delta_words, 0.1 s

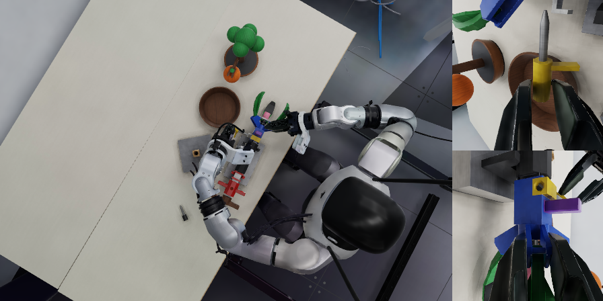R 131 997 102, -89 44 -11, -45 -87 21, 16. L 15 995 98, 31 73 61, -25 68 -69, 13. Camera 1083, 0 100 4, 100 0 0

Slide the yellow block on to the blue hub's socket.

R right 0 close 15 L right 0 tipaway 0 close 13
